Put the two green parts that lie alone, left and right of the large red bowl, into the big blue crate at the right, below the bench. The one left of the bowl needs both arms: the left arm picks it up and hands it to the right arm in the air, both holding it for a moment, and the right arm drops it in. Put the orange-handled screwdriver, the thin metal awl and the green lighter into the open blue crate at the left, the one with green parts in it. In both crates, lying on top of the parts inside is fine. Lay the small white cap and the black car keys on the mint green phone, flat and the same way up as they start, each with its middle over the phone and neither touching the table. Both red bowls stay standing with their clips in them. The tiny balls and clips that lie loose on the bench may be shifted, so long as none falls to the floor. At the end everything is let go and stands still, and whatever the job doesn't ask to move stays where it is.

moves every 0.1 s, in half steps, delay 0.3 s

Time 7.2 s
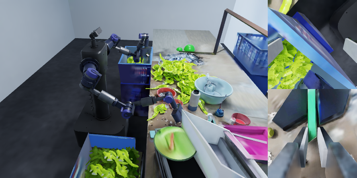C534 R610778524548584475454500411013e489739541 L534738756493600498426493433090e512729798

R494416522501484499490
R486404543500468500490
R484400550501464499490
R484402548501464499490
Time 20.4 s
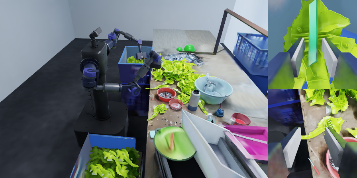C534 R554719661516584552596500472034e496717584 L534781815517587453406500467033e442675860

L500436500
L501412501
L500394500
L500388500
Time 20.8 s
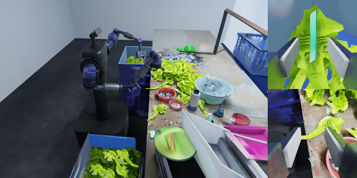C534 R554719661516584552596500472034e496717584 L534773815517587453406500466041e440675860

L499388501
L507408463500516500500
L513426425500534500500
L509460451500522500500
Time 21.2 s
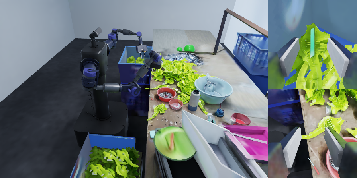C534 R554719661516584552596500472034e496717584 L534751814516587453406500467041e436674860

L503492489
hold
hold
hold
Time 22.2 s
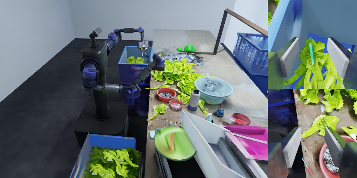C534 R566725653517582555595500470034e497719576 L536738805510587451402500480041e443676860

R603586306505526493500e494516402
R633624202505536485500e485518361
R577586289502526493500e488510408
R545572308499524493500e485504422
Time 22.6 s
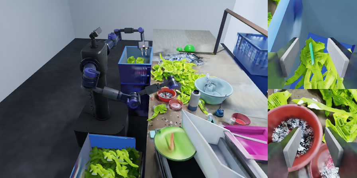C534 R603747610531575558589500453034e500724551 L536738805510587451402500480041e443676860

R547580271498528489500e479504410
R525564316496524496500e481500430
R507520434499508499500e495496474
R500502489
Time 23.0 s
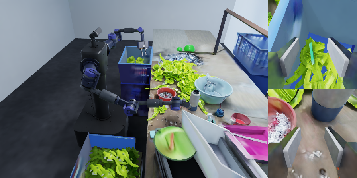C534 R620767561548571551577493436034e497726532 L536738805510587451402500480041e443676860

hold
hold
hold
R500506503
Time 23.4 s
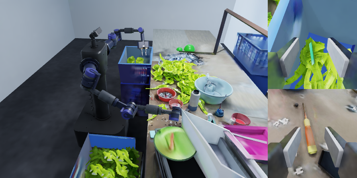C534 R622773544553572546572491431034e495726523 L536738805510587451402500480041e443676860

R501510504
R501510504
R500506503
R500504503
R499508501
R500508500
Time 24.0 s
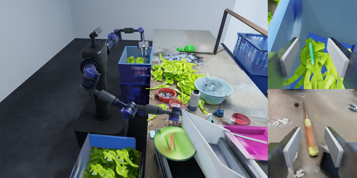C534 R622774545553571546572491431034e495726524 L536738805510587451402500480041e443676860

R500508500
R500506500
R500506500
R500506500
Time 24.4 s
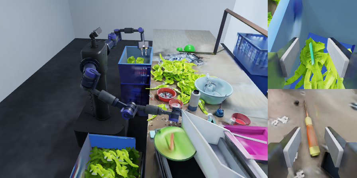C534 R622776545553571546572491431034e495727524 L536738805510587451402500480041e443676860

R500504500
R500504500
R500506500
R500506500
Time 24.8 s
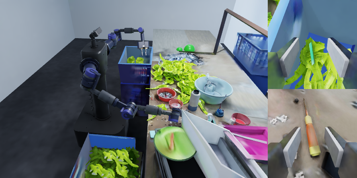C534 R622777545553571546572491431034e495727524 L536738805510587451402500480041e443676860

R500504500
R500504500
R500504500
R500506500
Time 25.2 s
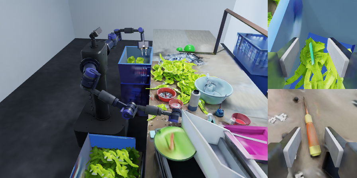C534 R622778545553571546572491431034e495727524 L536738805510587451402500480041e443676860

R500506500e502500511
Re502500511
hold
hold
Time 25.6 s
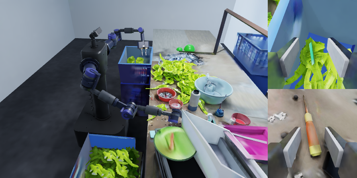C534 R622779545553571546572491431034e495727524 L536738805510587451402500480041e443676860

hold
hold
R500500500500500500466
R500500500500500500466
R501500501500500500484
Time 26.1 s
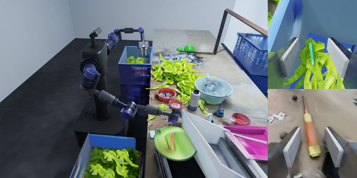C534 R623779545553571546572491431034e495727526 L536738805510587451402500480041e443676860

R500500500500500500485
R500500500500500500485
R500500500500500500485
R500492500
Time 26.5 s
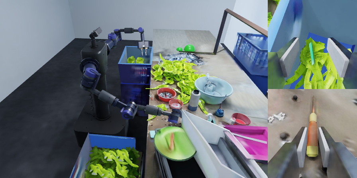C534 R623779545553571546572491431016e495727526 L536738805510587451402500480041e443676860

R500482500
R500466500
R500454500
R501438501
R501428499
R463426496500484503490
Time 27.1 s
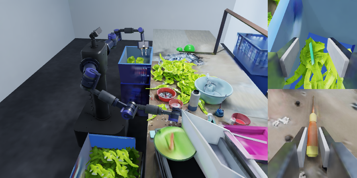C534 R622774546553571546572492431016e495726525 L536738805510587451402500480041e443676860

R424430494500468506490
R413432491501464507490
R414432490501464507490
R454460494501480504490
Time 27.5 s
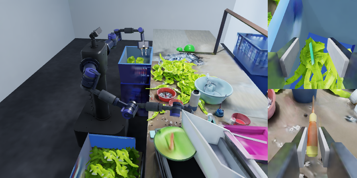C534 R616760546547572551578493438016e496723523 L536738805510587451402500480041e443676860

R492490497
hold
hold
hold
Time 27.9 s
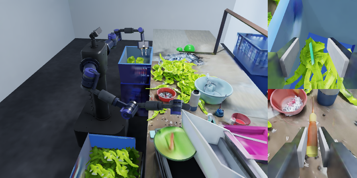C534 R603749543534573559589496454016e497719518 L536738805510587451402500480041e443676860

hold
R496504525499498501490e501506513
R491510596496496504490e502524547
R475516684493492507490e501544589
R448518761491486505490e494558626
R412510808494484503490e480564646
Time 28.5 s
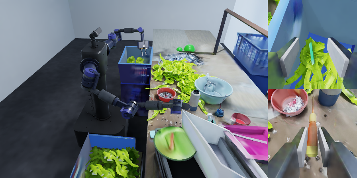C534 R603749548533574558589496454016e497721522 L536738805510587451402500480041e443676860

R375492826500482503490e464562656
R417490689501488501490e477532593
R404482671504490499490e467530585
R360462720507490499490e452536610
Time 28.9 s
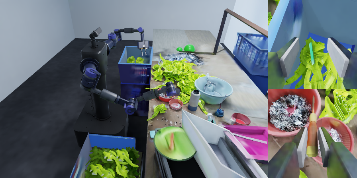C534 R589751605525578558593498462016e494732546 L536738805510587451402500480041e443676860

R354454707509486497490e449528604
R408468618507492499490e467516561
R462488544e485508522
R493498507
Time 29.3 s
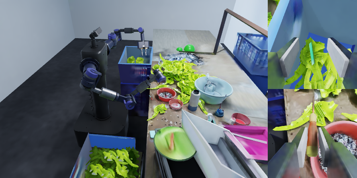C534 R563745649520576562595500470016e487739568 L536738805510587451402500480041e443676860

hold
hold
hold
L506500492499502499500e507502499
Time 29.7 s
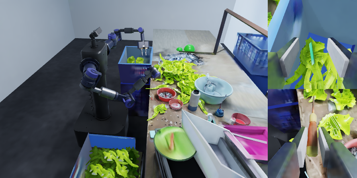C534 R555742659519574565596500472016e484741575 L536738805510587451402500480041e444676860

L522504468497504500500e531504498
L542506436493508501500e564508492
L560506403490512501500e594510487
L571506374491514503500e618508475
L575504346491518503500e639506458
L572500322491520503500e651500442
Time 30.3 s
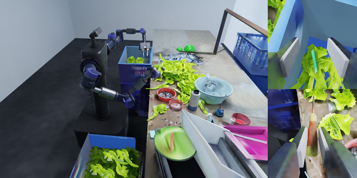C534 R555743659519574565596500472016e484741575 L542740796507585448401499485041e453677858

L565494303493522501500e657490422
L553490290496524501500e657480401
L538490282499524501500e650470382
L521486284501522499500e632462369
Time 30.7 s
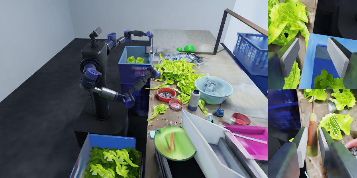C534 R555743659519574565596500472016e484741575 L558740762498582443400496498041e483677848

L504486289504520499500e617456359
L490486302506520497500e596450354
L477490314507520496500e576448353
L473492339507516493500e555450365
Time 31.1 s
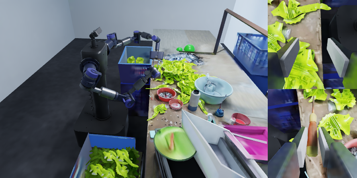C534 R555743659519574565596500472016e484741575 L565738716489582443401496514041e512671823

L468494366507514493500e536456382
L469496393507512493500e522464400
L475498423504508496500e511472427
L485500454e504484458
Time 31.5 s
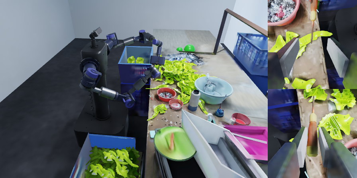C534 R555743659519574565596500472016e484741575 L561736679485585449403498526041e527661794

L496500484e502494485
hold
hold
hold
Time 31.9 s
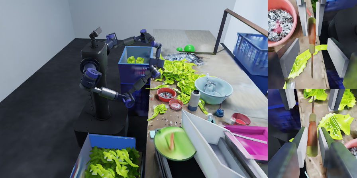C534 R555743659519574565596500472016e484741575 L556736665484587452405499530041e530656780

hold
R500482497
R499464496
R499460499
R500464500
R500470500
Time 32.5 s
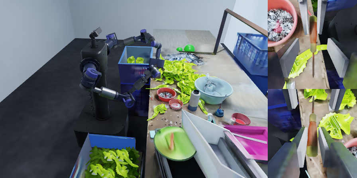C534 R554741659518574564596500472016e484740575 L556736665484587452405499530041e530655780

R500476500
R500488500
hold
hold
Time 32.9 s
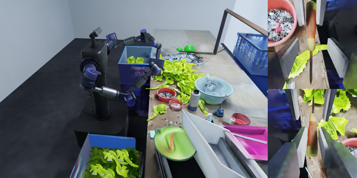C534 R555734658519575564596500472016e487736576 L556736665484587452405499530041e530655780

hold
L500500500501500499460
L500500500501500499460
L499500499500500500479
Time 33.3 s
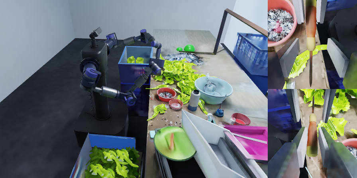C534 R555733658519574564596500472016e488735576 L556736665484587452405499530041e530655780

L500500500500500500491
L499500501500500500491
L500500500500500500491
hold
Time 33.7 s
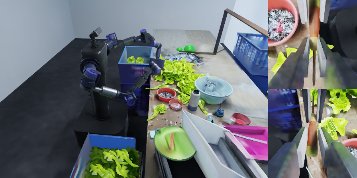C534 R555733658518574564596500472016e488735576 L557736665485587453405500530010e530655779

hold
hold
hold
R500500500500500500540
R500500500500500500540
R500500500500500500539
R500500500500500500517
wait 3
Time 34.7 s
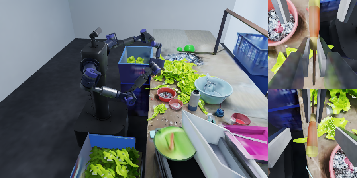C534 R555733658518574564596500472066e488735576 L557736665485587452405500530010e530655779

hold
R496482484
R491466470
R487448457
R485438446
R491464467
